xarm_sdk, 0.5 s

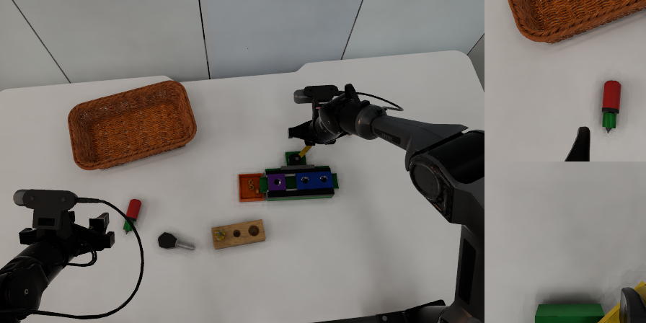R 435 -193 54, 21 -2 -98, -8 -100 0, 18. L 269 285 206, 60 -12 -79, -19 -98 1, 55. Camera 76 34 846, 38 -6 -92, -14 -99 0
right.set_servo_cartesian([434.7, -193.3, 53.8, 179.8, -11.9, -4.6])
right.set_gripper_position(155)
left.set_servo_cartesian([268.6, 285.4, 206.1, 179.4, -37.6, -10.6])
left.set_gripper_position(466)

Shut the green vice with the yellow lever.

right.set_servo_cartesian([438.8, -188.4, 54.6, 179.8, -11.8, -4.6])
right.set_gripper_position(140)
left.set_servo_cartesian([268.7, 285.2, 206.3, 179.3, -37.5, -10.4])
left.set_gripper_position(475)
